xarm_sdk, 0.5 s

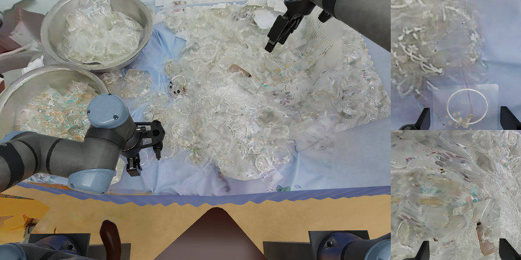R 576 -221 184, -27 26 -93, -67 64 38, 81. L 300 188 8, 0 0 -100, -99 -12 0, 82. Camera 65 17 766, 39 -1 -92, -1 -100 1
right.set_servo_cartesian([576.0, -221.2, 183.7, 157.9, 0.1, -133.9])
right.set_gripper_position(791)
left.set_servo_cartesian([299.6, 188.2, 8.2, 179.9, 0.2, -83.0])
left.set_gripper_position(791)

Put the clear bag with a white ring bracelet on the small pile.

right.set_servo_cartesian([576.2, -221.4, 183.8, 158.0, 0.1, -133.9])
right.set_gripper_position(795)
left.set_servo_cartesian([298.6, 187.0, 6.5, 179.9, 0.1, -83.0])
left.set_gripper_position(668)
